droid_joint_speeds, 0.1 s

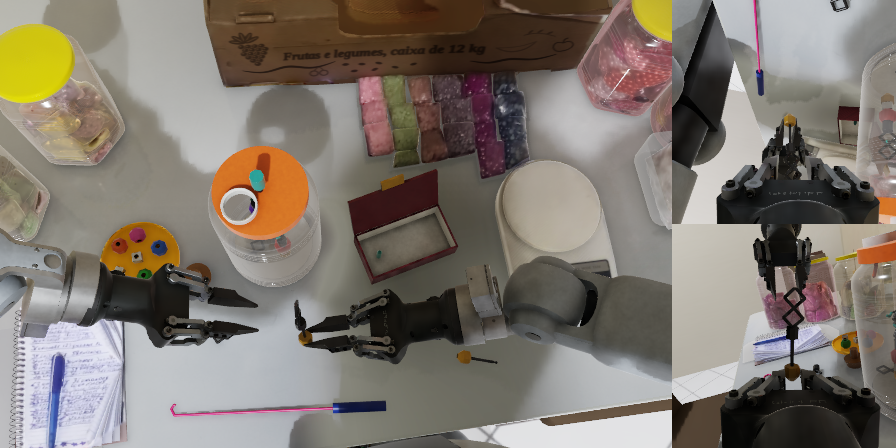R joints -49 33 -37 114 44 1 -28, 247 59 113, 7 97 -24, 96 -12 -24, 17. L joints 114 17 -42 -114 115 8 -52, 271 128 186, -18 -82 -54, 97 -7 -22, 30. Camera 100 53 980, 32 -6 -95, -17 -99 0

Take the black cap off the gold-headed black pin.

[-0.03, -0.02, 0.01, 0.02, -0.01, 0.00, 0.04, 0.98, 0.22, 0.10, -0.11, 0.01, -0.06, 0.15, 0.05, 0.70]
